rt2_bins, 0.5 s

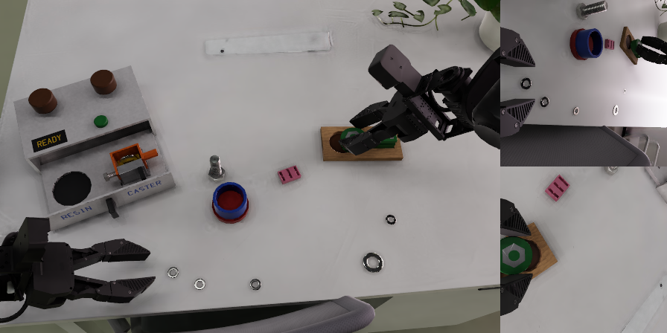R 579 -200 56, 29 43 -86, 83 -56 0, 49. L 345 199 56, 14 -82 -56, -97 -23 8, 41. Camera 147 37 767, 47 -4 -88, -8 -100 0

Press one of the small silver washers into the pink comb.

0 128 128 128 128 128 128 238 127 132 120 135 115 116 160
